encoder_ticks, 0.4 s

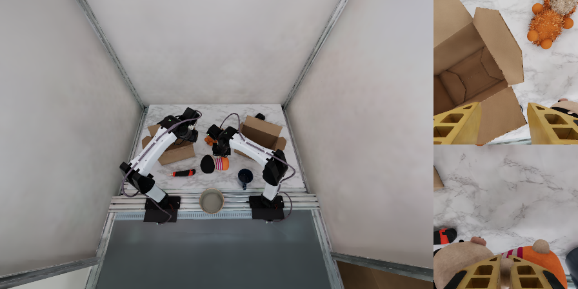R joints 49 104 93 -70 -2 50, 244 -25 151, 8 14 -99, -3 -99 -15, 4. L joints -34 92 101 -78 -13 -18, 304 137 259, 41 -2 -91, -22 -97 -7, 40. Camera -157 1 984, 49 -1 -87, -1 -100 1
2605,3226,3101,1252,2027,2617,4,1665,3094,3196,1159,1905,1839,40

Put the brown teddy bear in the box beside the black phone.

2580,3152,3151,1146,2069,2650,0,1665,3094,3196,1159,1905,1839,40
